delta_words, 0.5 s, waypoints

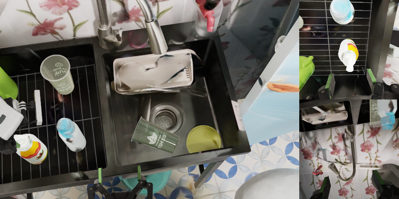R -72 870 170, -7 15 99, -100 -1 -7, 88. L -361 918 269, 0 100 0, 30 0 -96, 68. Camera 1226, 0 93 37, 100 0 0

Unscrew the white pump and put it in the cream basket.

R left 24 down 5 near 6 tipaway 9 ccw 5 tipleft 1 L right 0 tipaway 0 open 1
